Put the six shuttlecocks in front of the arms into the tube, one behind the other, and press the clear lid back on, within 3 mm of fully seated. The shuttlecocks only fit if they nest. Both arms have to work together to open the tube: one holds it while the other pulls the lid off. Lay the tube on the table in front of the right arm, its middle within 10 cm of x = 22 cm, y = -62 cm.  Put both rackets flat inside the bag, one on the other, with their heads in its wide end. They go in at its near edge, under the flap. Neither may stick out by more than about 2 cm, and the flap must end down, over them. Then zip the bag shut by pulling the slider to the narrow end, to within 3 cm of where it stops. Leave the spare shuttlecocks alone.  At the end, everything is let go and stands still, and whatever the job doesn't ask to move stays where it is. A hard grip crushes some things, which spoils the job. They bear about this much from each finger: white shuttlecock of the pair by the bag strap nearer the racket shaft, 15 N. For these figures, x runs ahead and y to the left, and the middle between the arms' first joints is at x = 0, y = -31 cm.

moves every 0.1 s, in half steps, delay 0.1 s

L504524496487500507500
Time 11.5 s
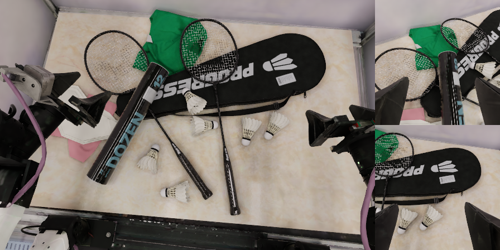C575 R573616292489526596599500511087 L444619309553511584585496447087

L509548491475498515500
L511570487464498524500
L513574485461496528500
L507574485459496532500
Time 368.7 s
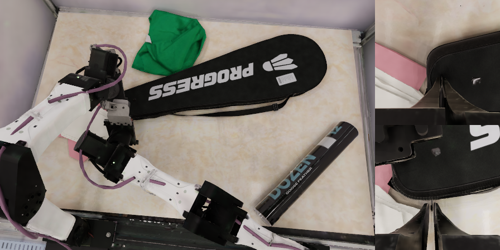C575 R450684305505551586600501494005 L441682323496590543599498515000

R503500492501502492496 L492518485492498505500
R505500489501502492496 L492518485492498505500
R505500489501502492496 L492518485492498505500
R505500491499500494496 L492516485492498505500
R505500491499500494496 L492518485492498505500
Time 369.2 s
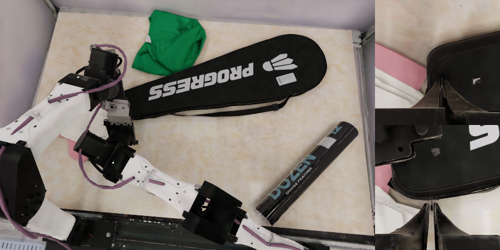C575 R450684305506551586600501493004 L441682323496590543599498515000

R503500492499500494496 L492518485492498505500
R505500491499500494496 L492518485492498505500
R503500492499500494496 L492518485492498505500
R505500491 L492518485492498505500
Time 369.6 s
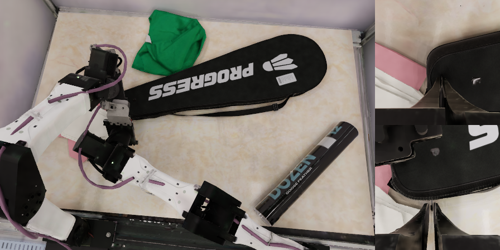C575 R450684305506551586600500493004 L441682323496590543599498515000

R503500492 L492518485492498505500
R501500494 L492518485492498505500
R501500494 L492518485492498505500
R501500494 L492516485492498505500
R501500494 L492518485492498505500
R499500494 L492518485492498505500
R499500494 L492516485492498505500
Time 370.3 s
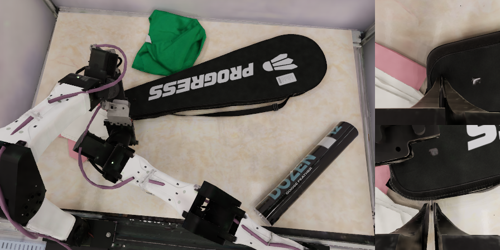C575 R451684305507550586600499492004 L441682323496590543599498515000

R499500494 L492518485492498505500
R497500494 L492516485492498505500
R497500494 L492516485492498505500
R497500494500498498540 L492518485492498505540
R497500494500498498540 L492516485492498505540
R496498498500498500535 L492518485492498503539
R498492524503504510500 L504518481492502501508
R506490544505508514500 L504518481492502501505
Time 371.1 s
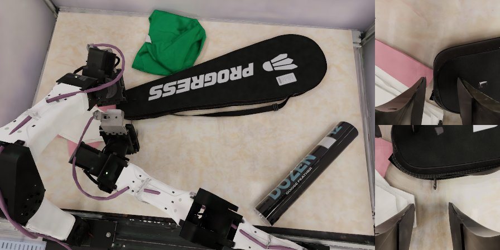C575 R449685298507552585600492497044 L438682324493590543599500517042

R509490545505508514500 L506518481492502501500
R504490538505506514500 L506516481492502501500
R496492521503504512500 L506516481492502501500
R492472483501500506500 L506516481492502501500
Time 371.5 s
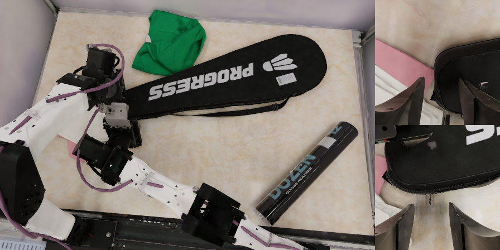C575 R452685304508551586600495493044 L438682324492590543599500517045

R493450454 L506516481492502501500
R494434440 L506516481492502501500
R524402437 L502474480492502499500
R549368445503498506500 L498430478492502499500
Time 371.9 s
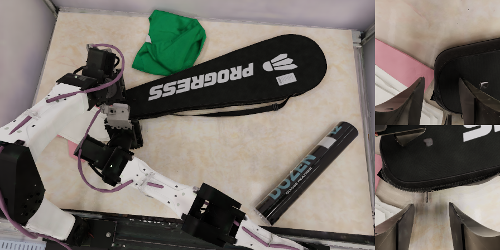C575 R452685301509552585600494493044 L438682324492590543599500517045

R581348462505500508500 L470400465492502501500
R553366485508502515500 L475402470
R554376495508502515500 L453380469
R564396496505502512500 L433366469510502497500
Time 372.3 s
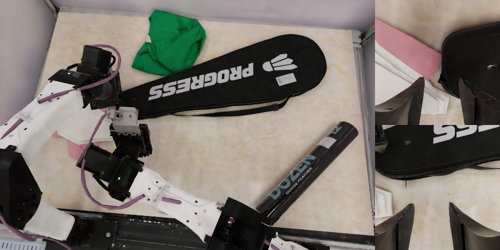C575 R462668295507552585600495494044 L436678318492593536599502516045

R596408490 L414358462510502497500
R574418495 L435378472512502497500
R568398495503498508500 L435382468512506499500
R569398489503496506500 L434388462508508499500
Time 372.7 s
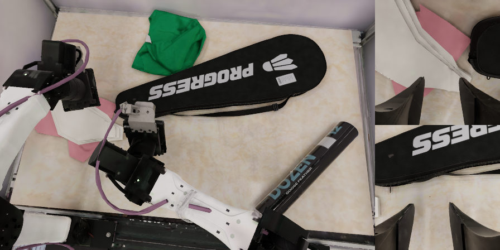C575 R473657294509551586600496492044 L423665313491593536598501520045

R559432484 L451406469508508499500
R537448490 L466416483512506499500
R515472492 L495436494512508501500
R507496491496496498500 L510450499510508499500
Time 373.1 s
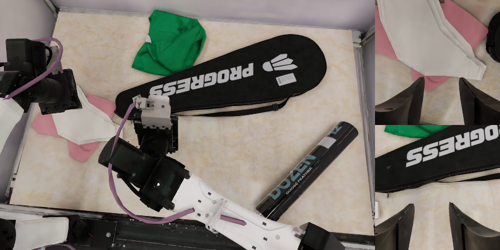C575 R481647294507549587600499492044 L414658308492593535598501520045

R505498491496496498500 L508452503512506499500
R505498491 L509452507512506499500
R505496491 L507454509514504501500
R505492493 L505464508510502501500
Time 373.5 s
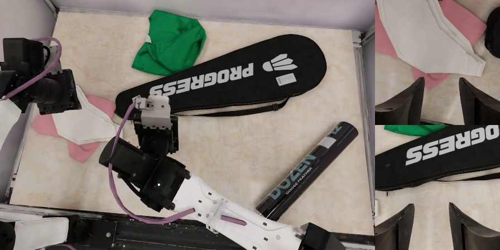C575 R481647294507550586600498493044 L415655308493593536598501517045

R506488495 L504482502
R504488498
R502492500 L498508498
L498508500
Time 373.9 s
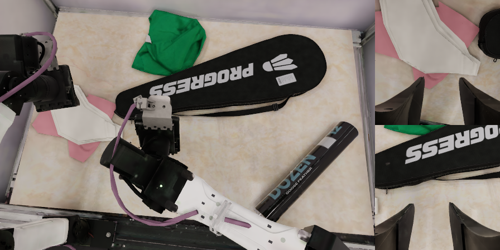C575 R481646293506551586600499494044 L415651309493591541599500516045

R500504500 L498508500
R500504500 L498508500
R498504500 L498508500
R498504500 L500508500
R498504500 L500508500
R498504500 L500508500
R498504500 L500506500
R498504500 L500508500
R498504500 L500508500
R498504500 L500506500
L500504500
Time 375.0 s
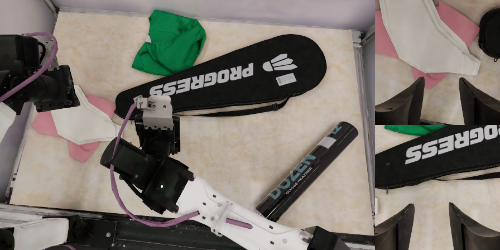C575 R482646293506551586600498494044 L415651309493591540599500516045

R498504500
hold
hold
hold
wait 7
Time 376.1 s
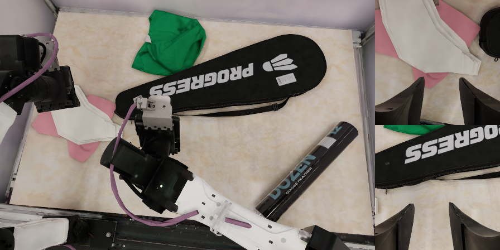C575 R482646293506551586600498494044 L415652309493592539599500516045

hold
hold
hold
hold
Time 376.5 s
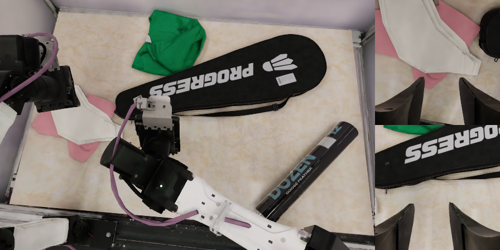C575 R482646293506551586600498494044 L415651309493592540599500516045

done
